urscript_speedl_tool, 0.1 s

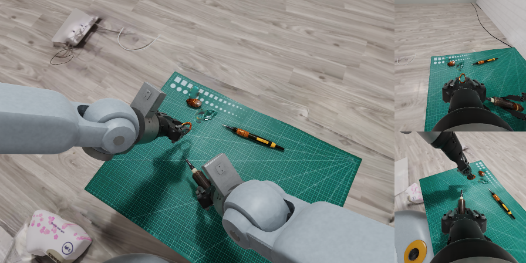R 10 691 166, -25 90 35, 81 0 58, 29. L -45 687 325, 39 84 38, 76 -5 -65, 25. Camera 762, -1 91 41, 100 1 0

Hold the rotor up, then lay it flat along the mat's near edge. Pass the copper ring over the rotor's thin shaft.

speedl(in_tool([0.055, -0.002, -0.022, 0.14, 0.41, -0.36]), a=5) # right
rq_move(255) # right
speedl(in_tool([0.015, -0.018, -0.140, -0.55, 0.24, -0.31]), a=5) # left
rq_move(255) # left
